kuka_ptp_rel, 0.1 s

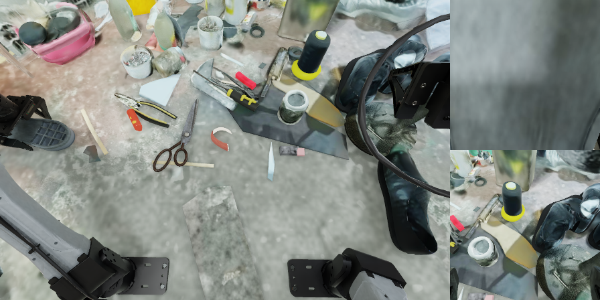R joints -18 51 66 -48 -14 -10, 273 -277 312, 85 -2 -52, -1 -100 2, 98. L joints 41 138 117 -71 0 -39, 342 530 15, -3 -3 -100, 99 -17 -3, 97. Camera 56 4 551, 40 1 -92, 1 -100 -1

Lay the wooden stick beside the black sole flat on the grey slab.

L: PTP_REL {A1 0.07, A2 0.04, A3 0.02, A4 -0.07, A5 -0.05, A6 -0.03}
L: GRIP(98.2)
